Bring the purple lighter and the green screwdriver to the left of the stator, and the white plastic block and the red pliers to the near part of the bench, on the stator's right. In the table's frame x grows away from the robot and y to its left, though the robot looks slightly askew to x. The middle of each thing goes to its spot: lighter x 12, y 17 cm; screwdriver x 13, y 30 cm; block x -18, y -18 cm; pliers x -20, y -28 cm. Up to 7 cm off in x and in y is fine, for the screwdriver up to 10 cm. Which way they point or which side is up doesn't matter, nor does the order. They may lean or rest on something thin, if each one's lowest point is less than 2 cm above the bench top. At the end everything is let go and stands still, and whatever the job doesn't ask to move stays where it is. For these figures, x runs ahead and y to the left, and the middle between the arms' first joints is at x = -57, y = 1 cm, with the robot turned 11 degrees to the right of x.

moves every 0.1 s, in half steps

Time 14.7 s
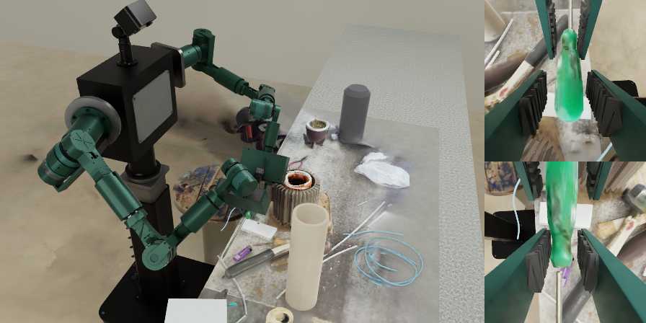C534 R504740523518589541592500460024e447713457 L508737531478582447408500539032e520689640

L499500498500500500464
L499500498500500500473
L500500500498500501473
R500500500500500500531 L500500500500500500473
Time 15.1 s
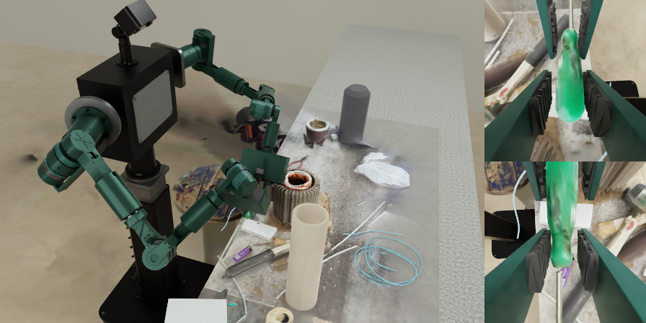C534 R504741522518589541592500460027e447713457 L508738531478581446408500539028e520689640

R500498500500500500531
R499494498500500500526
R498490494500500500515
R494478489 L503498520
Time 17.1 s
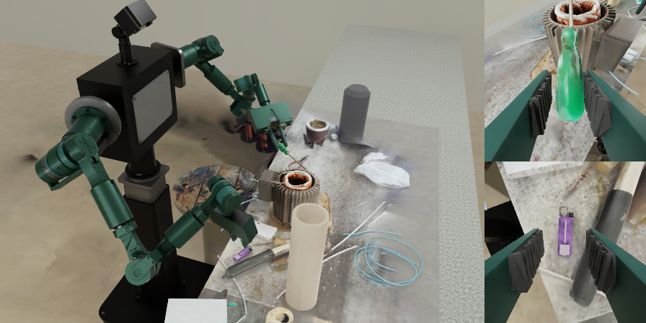C534 R497757507521595525577500436039e436721450 L539732610535557426407509463028e502734717

R480530492498506505500 L594548570505458507490e461522514
R490516495 L590558565506458511490
R497504499 L588564566506458511490
L585568565507460512490
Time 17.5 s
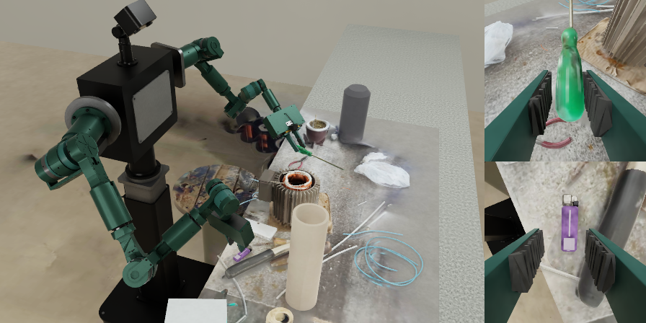C534 R495760506519595524576501435038e434722450 L558745625551564443423505437028e496737719

L582574562507462514490
L573572554505466513490
L564574549504468511490
L549566535503476508490
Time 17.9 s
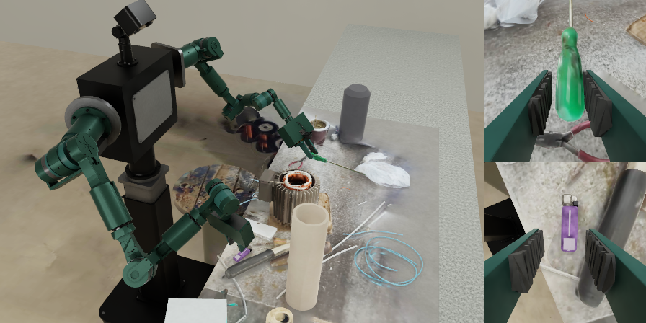C534 R495760506519595524576501435038e434722450 L573760636558571459440502420028e494739718

L533560526502484506490
L518548515499490504490
L508538505
L503520501500498500514
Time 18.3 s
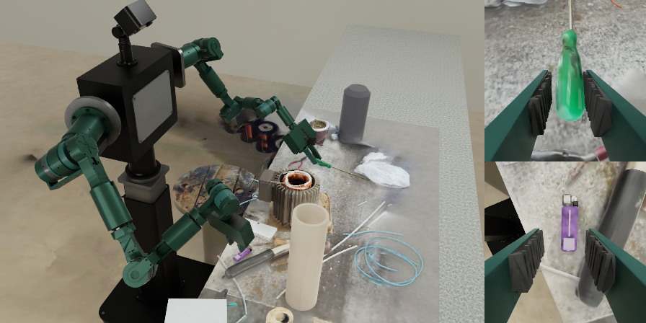C534 R495760506519595524576501435038e434722450 L578768639559571462446501416029e491741717

L501508502501500502514
L497508503501500502511
Le494506494
hold
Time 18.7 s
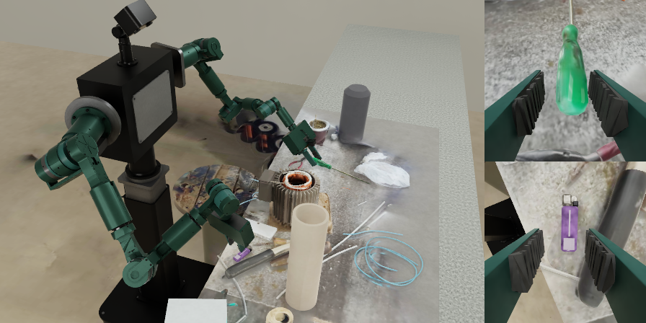C534 R495760506519595524576501435038e434722450 L577769639559571462446501416041e490741717

hold
hold
hold
L500478500500498500500
L500456500500496500500
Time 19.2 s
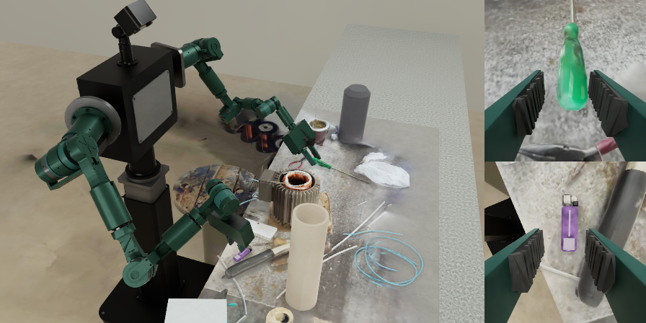C534 R495760506519595524576501435038e434722450 L576767639559572464447501415041e491742714

L489448500501474502537
L479448501501452504537
L470466494501440504528
L466482493501434504517
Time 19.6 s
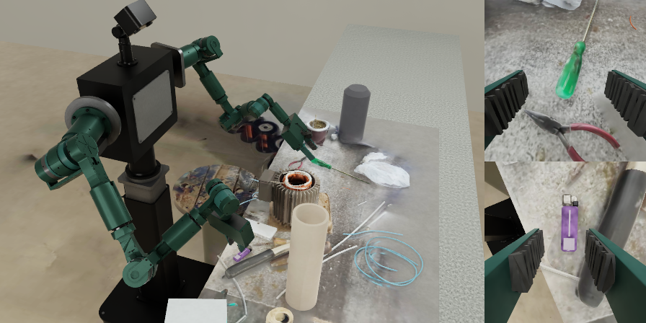C534 R495760506519595524576501435038e434722450 L572759640566574488482500402075e492744696

L461494491501434504505
L462496490501434504500
L460498489499434504500
L460500489499432504500
